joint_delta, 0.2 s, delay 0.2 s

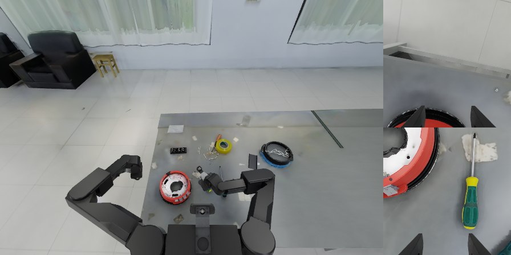R joints -69 27 91 -128 -63 -61 72, 354 -25 174, 33 27 -91, 64 -77 0, 39. L joints 101 -64 -116 87 -107 54 73, 392 416 188, -4 17 -98, 98 21 0, 39. Camera -91 21 1158, 69 3 -72, 2 -100 -2

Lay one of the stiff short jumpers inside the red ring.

done
